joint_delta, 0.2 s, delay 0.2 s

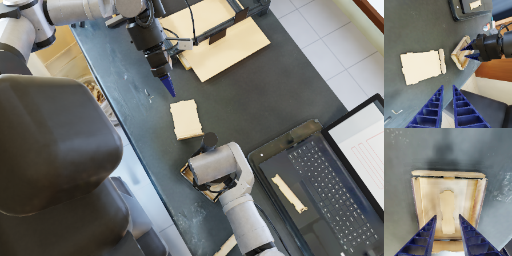R joints -61 -49 73 -111 -62 75 61, 284 -115 15, 1 0 -100, -96 -27 -1, 40. L joints -31 58 -22 -97 105 75 89, 339 129 149, -3 -75 -66, -35 -61 71, 17. Camera 159 -212 1043, 17 24 -96, 81 -59 0

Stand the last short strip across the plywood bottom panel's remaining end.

R500500500500499500500488 L500500500500500500500499
